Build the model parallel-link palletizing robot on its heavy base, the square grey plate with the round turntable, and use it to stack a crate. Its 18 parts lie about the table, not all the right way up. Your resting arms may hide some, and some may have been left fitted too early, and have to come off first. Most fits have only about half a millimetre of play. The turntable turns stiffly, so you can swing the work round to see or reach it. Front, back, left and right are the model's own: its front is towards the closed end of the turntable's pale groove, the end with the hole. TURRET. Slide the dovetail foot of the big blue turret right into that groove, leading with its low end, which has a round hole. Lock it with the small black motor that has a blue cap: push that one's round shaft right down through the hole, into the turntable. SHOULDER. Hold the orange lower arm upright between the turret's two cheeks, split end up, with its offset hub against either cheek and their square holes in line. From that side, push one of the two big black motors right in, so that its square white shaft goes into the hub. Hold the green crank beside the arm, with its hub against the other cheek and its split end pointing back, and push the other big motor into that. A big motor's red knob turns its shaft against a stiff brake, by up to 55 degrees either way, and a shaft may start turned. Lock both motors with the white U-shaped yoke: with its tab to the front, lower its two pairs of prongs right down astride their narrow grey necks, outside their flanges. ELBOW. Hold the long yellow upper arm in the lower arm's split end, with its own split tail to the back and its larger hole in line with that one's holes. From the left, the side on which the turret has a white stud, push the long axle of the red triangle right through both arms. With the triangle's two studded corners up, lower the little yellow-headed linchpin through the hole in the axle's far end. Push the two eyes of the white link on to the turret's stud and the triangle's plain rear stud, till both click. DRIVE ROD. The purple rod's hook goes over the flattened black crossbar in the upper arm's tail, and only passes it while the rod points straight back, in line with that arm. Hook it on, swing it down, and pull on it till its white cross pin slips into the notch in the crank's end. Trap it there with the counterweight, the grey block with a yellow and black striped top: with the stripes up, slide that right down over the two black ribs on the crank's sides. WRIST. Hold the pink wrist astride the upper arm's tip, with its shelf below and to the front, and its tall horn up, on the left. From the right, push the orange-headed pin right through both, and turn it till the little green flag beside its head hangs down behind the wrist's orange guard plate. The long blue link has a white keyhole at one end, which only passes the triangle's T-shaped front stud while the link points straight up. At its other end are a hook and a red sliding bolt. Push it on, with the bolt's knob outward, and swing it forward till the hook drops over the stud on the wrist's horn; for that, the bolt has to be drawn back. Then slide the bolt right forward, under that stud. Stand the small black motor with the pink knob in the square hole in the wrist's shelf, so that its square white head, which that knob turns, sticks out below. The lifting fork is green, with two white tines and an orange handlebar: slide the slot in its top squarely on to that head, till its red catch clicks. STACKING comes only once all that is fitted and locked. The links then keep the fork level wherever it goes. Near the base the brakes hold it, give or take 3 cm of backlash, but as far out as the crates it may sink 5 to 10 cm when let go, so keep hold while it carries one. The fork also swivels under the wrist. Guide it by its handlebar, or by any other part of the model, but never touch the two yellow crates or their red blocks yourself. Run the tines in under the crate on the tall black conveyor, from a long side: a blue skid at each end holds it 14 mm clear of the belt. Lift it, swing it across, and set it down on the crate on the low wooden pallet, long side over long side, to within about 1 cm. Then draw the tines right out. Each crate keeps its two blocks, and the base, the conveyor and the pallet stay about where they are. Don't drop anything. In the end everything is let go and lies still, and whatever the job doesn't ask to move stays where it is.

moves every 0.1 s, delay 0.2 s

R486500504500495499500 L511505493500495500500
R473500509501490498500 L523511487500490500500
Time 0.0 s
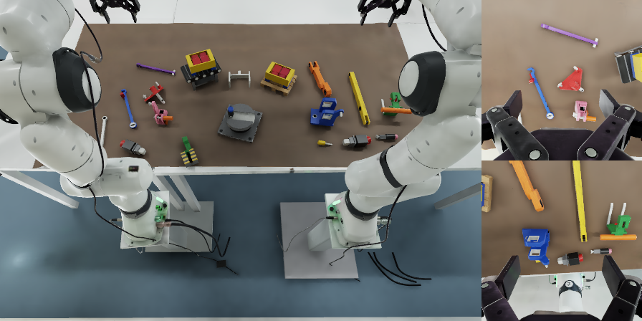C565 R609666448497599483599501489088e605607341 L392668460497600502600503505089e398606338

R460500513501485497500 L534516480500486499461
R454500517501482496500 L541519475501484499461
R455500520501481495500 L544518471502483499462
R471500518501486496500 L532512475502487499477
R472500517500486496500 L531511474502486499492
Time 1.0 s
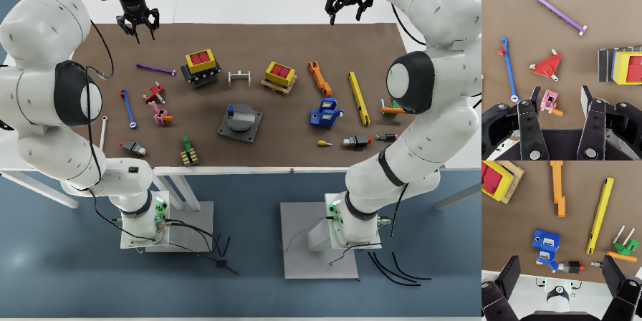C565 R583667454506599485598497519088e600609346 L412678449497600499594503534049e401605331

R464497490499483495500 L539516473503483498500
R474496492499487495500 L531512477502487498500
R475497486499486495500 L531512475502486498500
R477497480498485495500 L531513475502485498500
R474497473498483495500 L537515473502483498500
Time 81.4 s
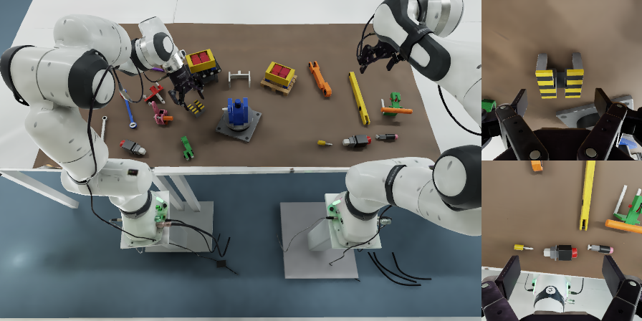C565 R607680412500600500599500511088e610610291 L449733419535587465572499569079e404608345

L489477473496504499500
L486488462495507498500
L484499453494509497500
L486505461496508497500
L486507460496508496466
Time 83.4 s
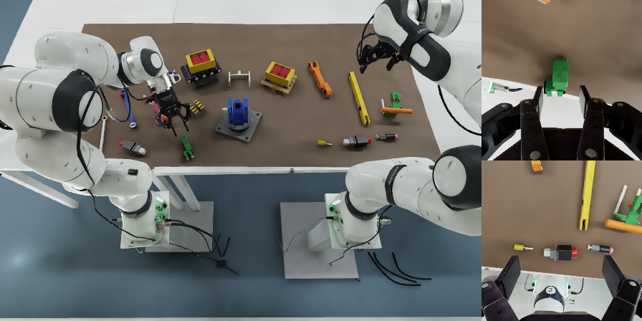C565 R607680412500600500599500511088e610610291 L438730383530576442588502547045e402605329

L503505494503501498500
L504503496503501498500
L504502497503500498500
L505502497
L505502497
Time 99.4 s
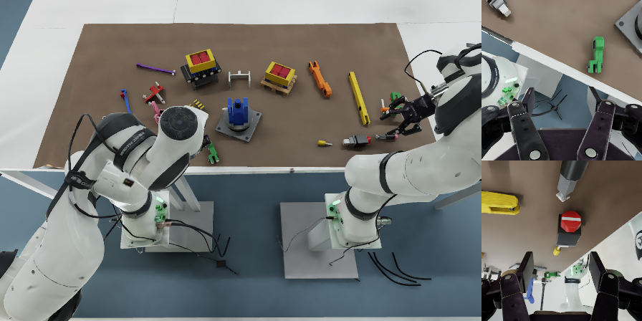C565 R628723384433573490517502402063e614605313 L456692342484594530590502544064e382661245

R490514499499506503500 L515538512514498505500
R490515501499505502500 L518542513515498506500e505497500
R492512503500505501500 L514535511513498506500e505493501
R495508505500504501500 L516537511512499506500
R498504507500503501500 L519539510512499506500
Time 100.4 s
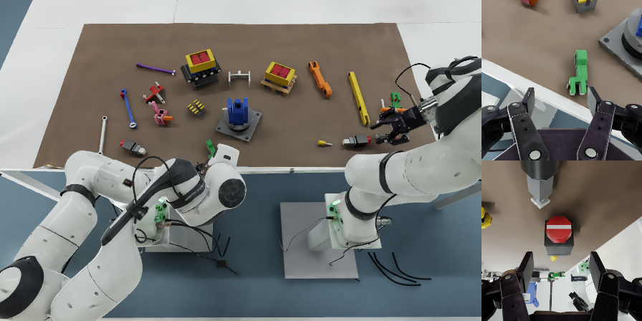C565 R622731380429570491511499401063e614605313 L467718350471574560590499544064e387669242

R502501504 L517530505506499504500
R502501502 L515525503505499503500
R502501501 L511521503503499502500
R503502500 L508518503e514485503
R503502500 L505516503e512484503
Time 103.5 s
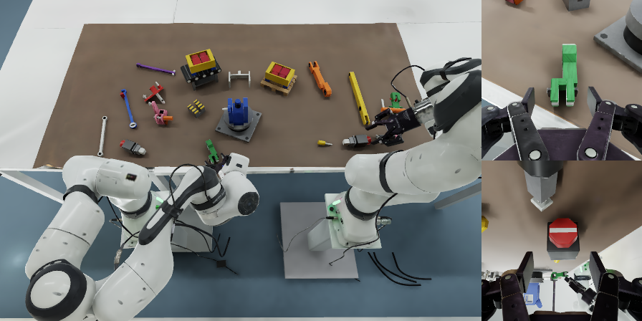C565 R618734380428569492509498400063e614605315 L470737360464563569589501545064e402669241

R490512499 L498512505
R492511500 L499510503
R492511499 L498510504497500499500
R491512499 L498511504497500499500
R493511499 L499510503497500499500
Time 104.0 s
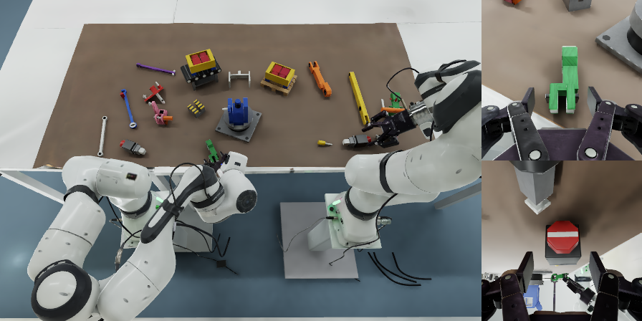C565 R615736380428569492509498400063e613605315 L468739363464562570589500546064e404670241

R494510499 L500509501497500499500
R496508500 L500507499497501499500
R497507500 L501506498496501499500
R497507500 L501506498496501499500
R497506499 L501506498496501499500
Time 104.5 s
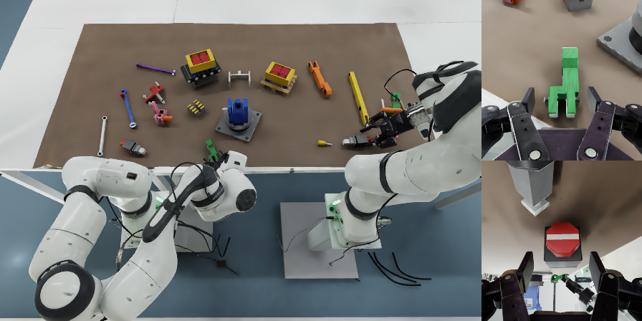C565 R614737380428569493509498400063e613605315 L468740364464562570589500546064e405670241

R498505499 L500505499497501499500
R499502500 L500504500
L499502500
hold
hold
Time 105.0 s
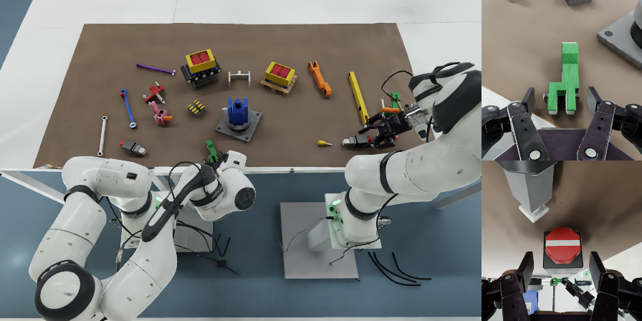C565 R613739380430571492509498400063e613605315 L468742364465564568589500546064e405670241

hold
R501500500500501500460 L500500500500500500460
R501500500500501500460 L500500500500500500460
R501500500500500500460 L500500500500500500460
R500500500500500500460 L500500500500500500460
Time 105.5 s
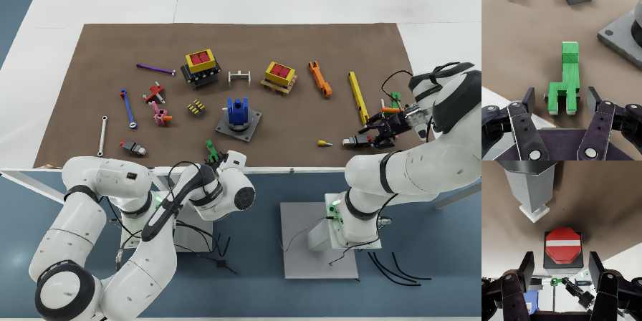C565 R613739380430571493509498400054e613605315 L468742364465564568589500545056e405670241

R500500500500500500460 L500500500500500500460
R500500500500500500460 L500500500500500500460
R500500500500500500460 L500500500500500500460
hold
hold
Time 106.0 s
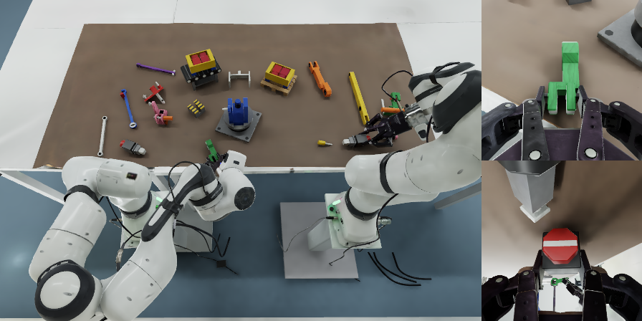C565 R613739380430571493509498400039e613605315 L468742364465564568589500545040e405670241

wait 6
R500485500 L500486500
R500470500 L500471500
R486456508 L507451500499503500490
R472445516 L512434499499506501490
R462449520500502499490 L516432497499508501490
R456457522 L518438495500509501490
R454466521 L520444494501509501490
R465477512 L514459494502506502490
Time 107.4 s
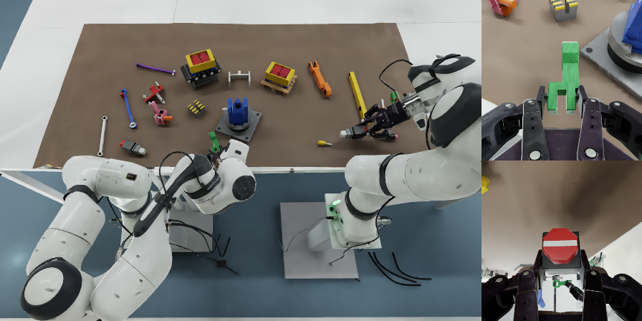C565 R607729386429570492509498400039e611605309 L473726365471568567592500540040e403666242

R466481512 L515459495502506502490
R466483515 L517457496502506503490
R462481519501503499490 L520450496502508503490
R470483515 L515458496502505502490
R469480516 L516457498501505502490
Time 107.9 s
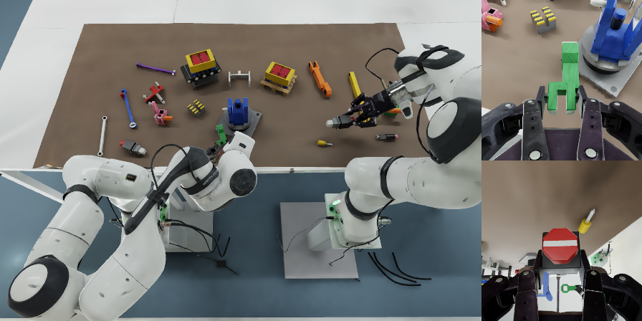C565 R593723393429570492509498400039e609606306 L480713365479570569596500529040e401663243

R467478518501503500490 L517456500501506502490
R462476522501503500490 L521451502501507502490
R471479517 L517460502501505502490
R469480515 L515466513501505502490
R466481516 L513471524501506503490
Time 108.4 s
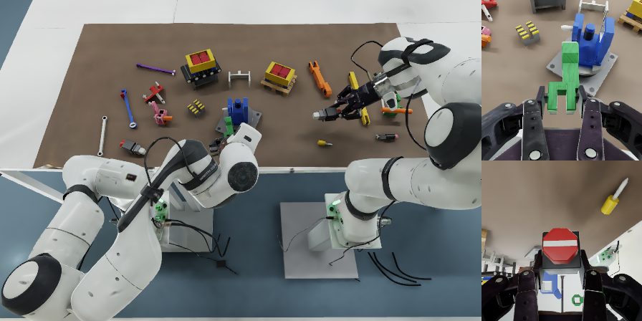C565 R580720399429570493508498400039e608606306 L486701364487570570598499520040e401660244

R460481518 L514471534501507502490
R469484514 L511476528501505502490
R466486511500502499490 L507485530500505502490
R464488510 L505492531500506502490e513471515
R457488511 L503496535501508502490
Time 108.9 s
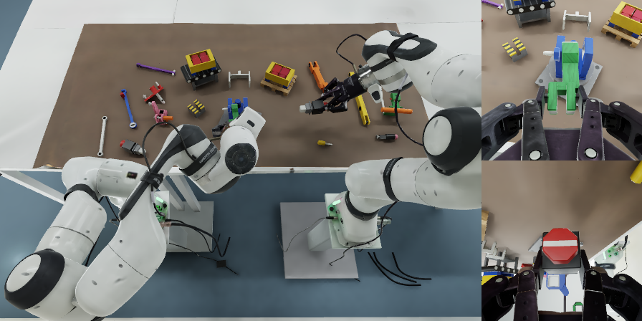C565 R567716404430571494508499400039e607606307 L490694373493571570599499512040e407655246

R466490508 L500497528501506502490
R464491506500502500490 L498501523500504502490
R462492505 L499503519501503502490
R456493505 L501504519501503501490
R466495504 L501501515502502502490
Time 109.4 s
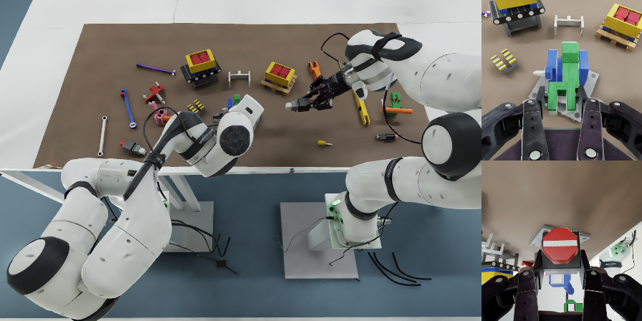C565 R554714406430571495507499400039e606606307 L491696383497572570600499505040e412648250

R464495503499502499490 L502506511
R462494504 L503510508
R458493505 L504512507503501502490
R468493505 L503508505
R471494505 L503502504
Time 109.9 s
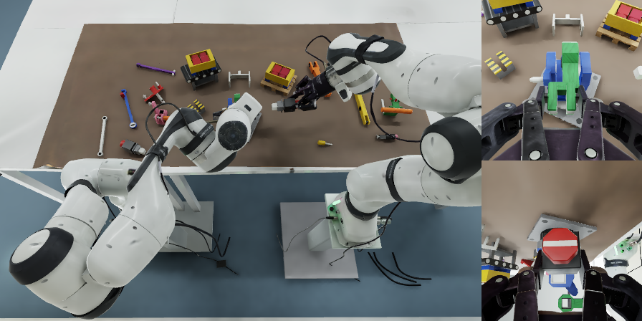C565 R540714405430571496505500400039e605605308 L491700388498572569600500503040e414644253

R475494506 L503497502
R476493506 L504494501
R480493506 L504494501
R481492506 L504494501
R483492506 L503495501
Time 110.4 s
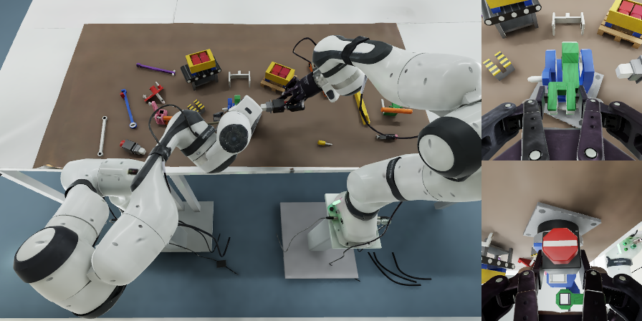C565 R530715405430572496506499400039e604605311 L491703389498571570600501502040e416644253

R484492506 L503495501
R485492506 L502496500
R485493506 L502496500
R485493506 L501497501
R487493506 L499497501
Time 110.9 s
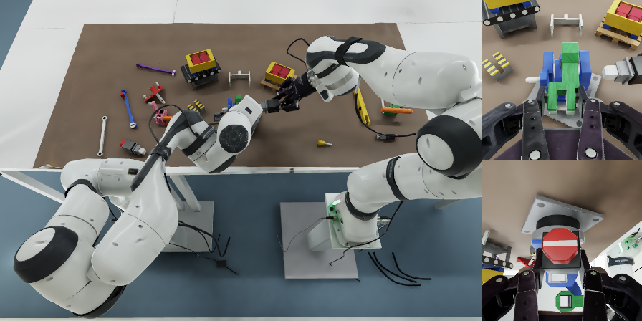C565 R526715405430572495506499400039e603605312 L492702389499571571600500502040e416644253

R490492506 L498498501
R492492506 L498499500
R494491506
R495492506
R495492506
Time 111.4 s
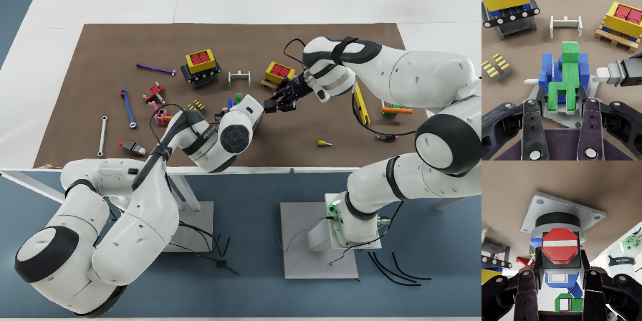C565 R523715405431572495506499400039e602605313 L492701389498570571600500502040e416644253

R495493505
R497495503
R499498501
hold
hold
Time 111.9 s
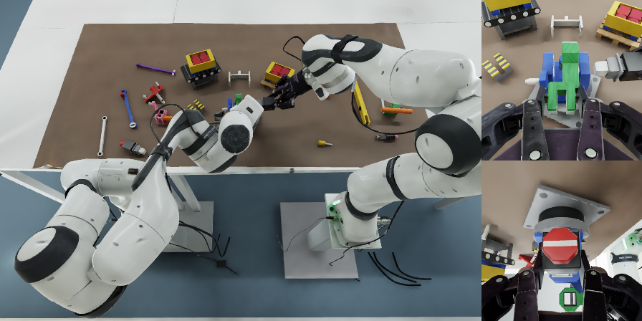C565 R522713406430571496504499400039e602605313 L492701389498570571600501503040e416644253

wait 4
L499502501500499499490
L499505502
L499506502500499498490
L499509503
L499512504
L499513504
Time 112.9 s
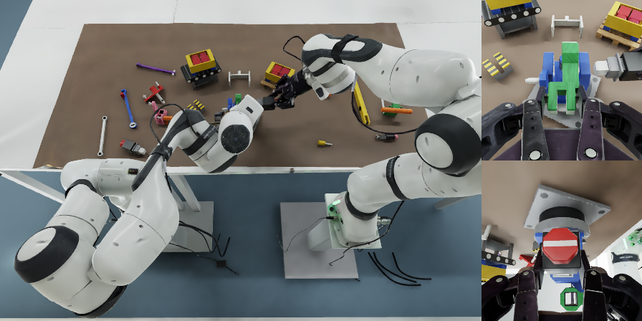C565 R522713406430571496504499400039e602605313 L492701389498571571600500504040e416644253

L500515505
L501515505
L501515505
L502516505
L502517505498501497490
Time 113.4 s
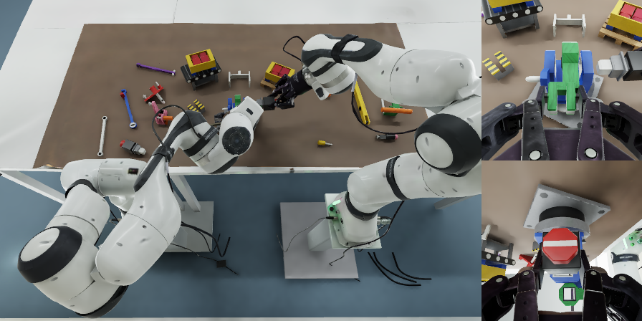C565 R522713406430571496504499400039e602605313 L491704389496570571600500505040e417644253

L503517504498501497490
L503518503498501497490
L504519503497501497490
L505519502497501497490
L505520502497501496490
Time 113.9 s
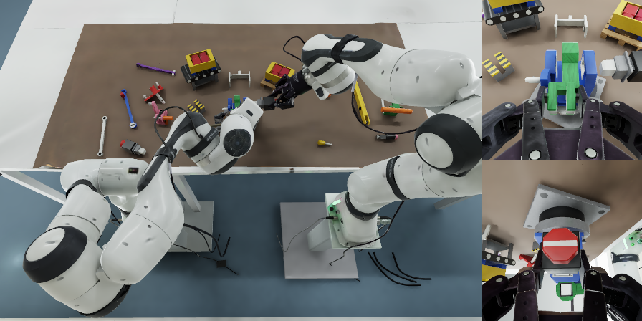C565 R522713406430571496504499400039e602605313 L491706390495569572600501505040e419645254

L505521502497501496490
L505520502496501496490
L505520502496502496490
L507519503496502496490
L507518502496502496490
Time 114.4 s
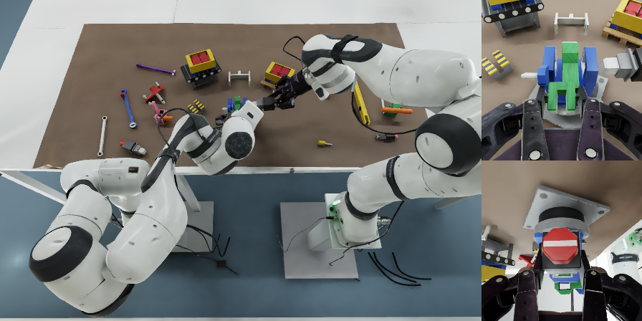C565 R522713406430571496504499400039e602605313 L491709391495568573600501506040e420645254

L507518502496501496490
L507517501496501496490
L508516501496501496490
L508514500496502496490
L508512500496502496490
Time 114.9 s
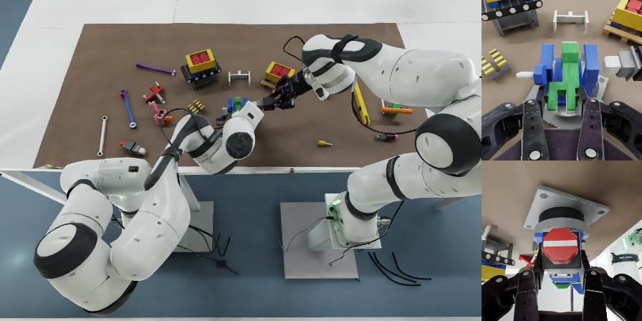C565 R522713406430571496504499400039e602605313 L491711392495568573600501506040e422645255

L508511499496502496490
L507511499496501496490
L507511499496501496490
L506510499496501497490
L504507500497501498490
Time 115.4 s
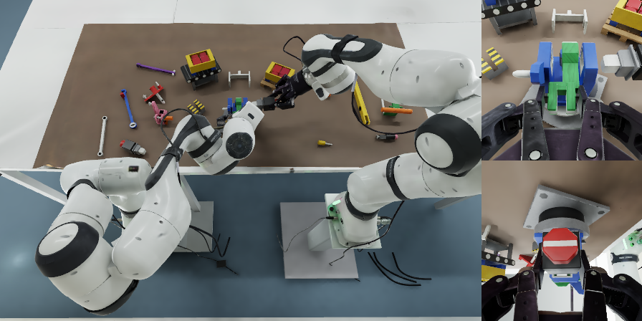C565 R522713406430571496504499400039e602605313 L492712392496569572600500505040e423644255

L502504500
hold
hold
L499498500
L499497500
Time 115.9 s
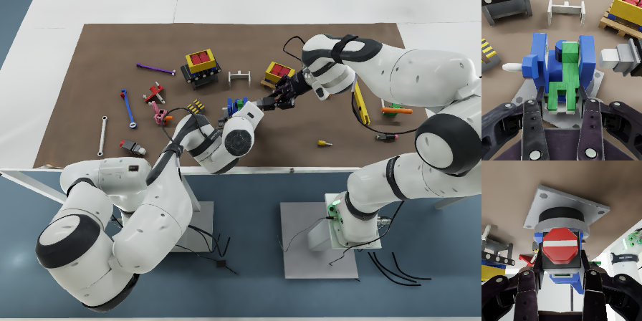C565 R522713406430571496504499400039e602605313 L494715392498572570600497505040e424641258

L499497500
L499497500
L499497500
L499497500
L499497500
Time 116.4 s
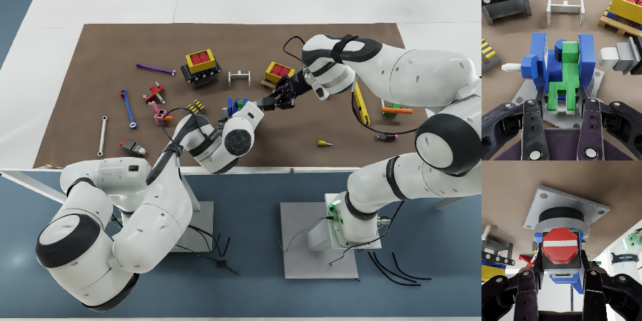C565 R522713406430571496504499400039e602605313 L494715392499572570600498504040e424641258

L499497500
L499497500
L499497500
L499497500
L499497500
L499497500
L499498500
L499498500
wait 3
L499501499
L499502499
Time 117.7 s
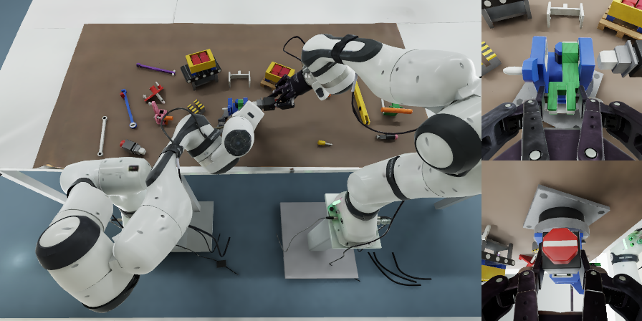C565 R522713406430571496504499400039e602605313 L494714392499571571600498504040e424642257

L499502499
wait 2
R500499500500502500490
R500499500500503500490
R499499500500504500490
R497499501500505500490
R493499501500505500490
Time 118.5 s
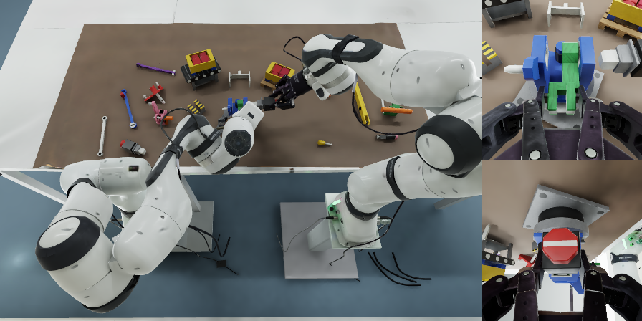C565 R522713406430571496504499400039e603605313 L493714392498571570600498504040e423642257

R490499502500505500490
R489500502500504500490
R487500502500504500490
R486500502500503500490
R487500503500503500490
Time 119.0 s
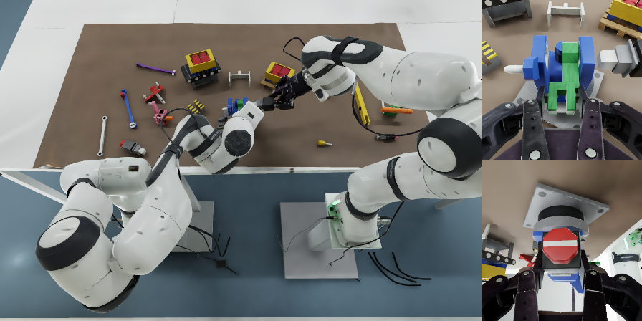C565 R522712405430571498503499400039e603605312 L493714392498571570600498504040e423642257

R486500504499503500490
R485500505499504500490
R486500506499504501490
R485500506500504501490
R485500507500503501490
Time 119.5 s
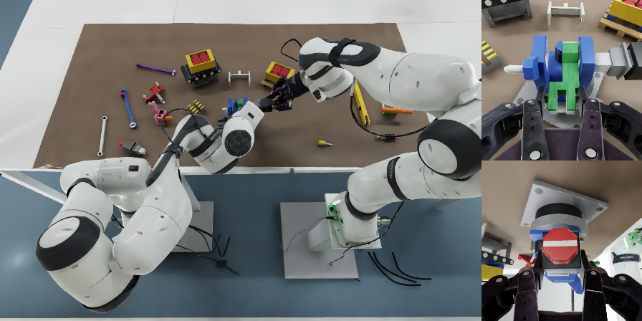C565 R519712404430572498503499400039e603605312 L493714392498571570600498504040e423642257

R485500507
R485501507
R484501507
R484501507
R484501507
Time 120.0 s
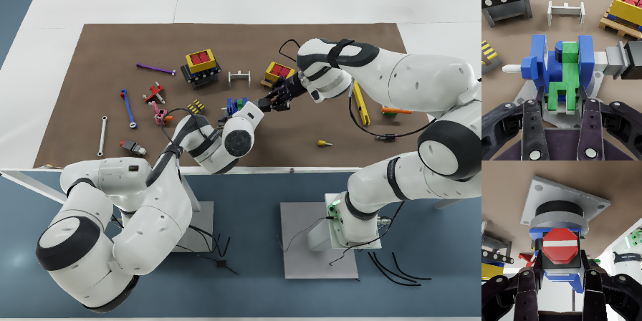C565 R518712404430571498502500400039e602605312 L493714392498571570600498505040e423642257

R484501507499503500490
R484501506499503501490
R485502505
R491504505
R498505506
R501504506
